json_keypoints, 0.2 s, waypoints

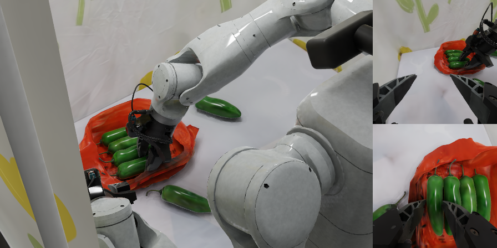R 438 109 35, 16 31 -94, 96 -27 7, 39. L 358 296 141, 78 -23 -58, -29 -96 -2, 79. Camera -296 558 1035, 55 -43 -71, -61 -79 0
{"right": {"points": [418.8, 71.6, 147.4, 409.6, 116.8, 32.7, 466.4, 100.6, 37.1]}, "left": {"points": [263.7, 323.1, 210.4, 343.5, 248.7, 140.1, 372.1, 343.3, 142.0]}}

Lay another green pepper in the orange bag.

{"right": {"points": [411.6, 73.9, 149.2, 410.3, 116.5, 33.3, 465.9, 100.6, 41.6]}}
